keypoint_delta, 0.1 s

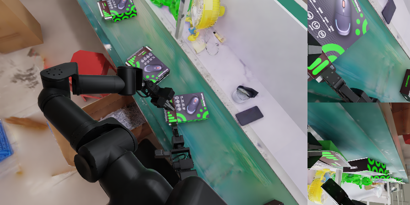R 111 858 138, -11 32 94, -4 -95 32, 4. L 92 801 219, 64 68 -36, -49 0 -87, 0. Camera 920, 0 95 30, 100 0 0

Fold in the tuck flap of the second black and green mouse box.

R527504472498489505499497501 L511501483500500499500500499
